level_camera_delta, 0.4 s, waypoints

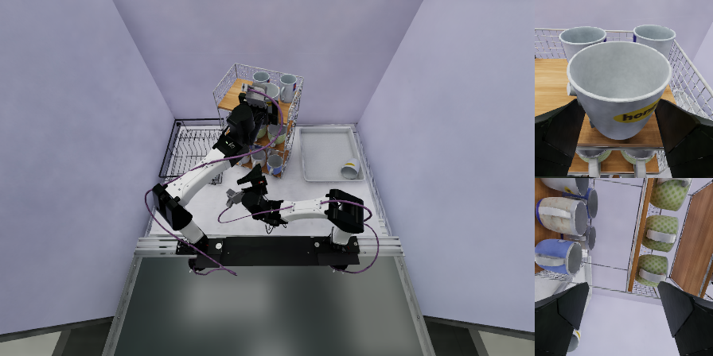R -45 724 436, -23 13 96, -15 -98 10, 91. L -8 489 596, 33 -12 94, 94 -1 -33, 80. Camera 956, -1 87 50, 100 1 0

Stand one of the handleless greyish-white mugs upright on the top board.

R500500500500500500501 L500503501499500502511
